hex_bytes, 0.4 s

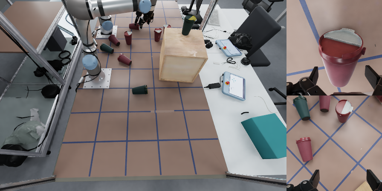R 18 643 1058, -21 96 21, 72 0 70, 89. L -80 912 1559, -30 95 7, -23 0 -97, 88. Camera 993, 1 87 48, 100 -1 0

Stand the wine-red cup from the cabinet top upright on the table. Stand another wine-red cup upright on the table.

8008008008008008000007FF8008FF800800800000
